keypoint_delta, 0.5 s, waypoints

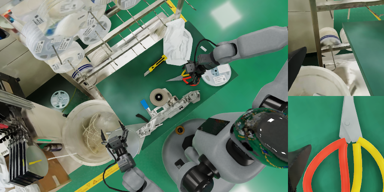R 230 1159 384, -46 88 -9, -19 1 98, 98. L -176 1079 100, -43 28 86, 89 -4 46, 98. Camera 1176, 0 97 23, 100 0 0

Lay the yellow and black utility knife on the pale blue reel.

R488466504492502537506500468
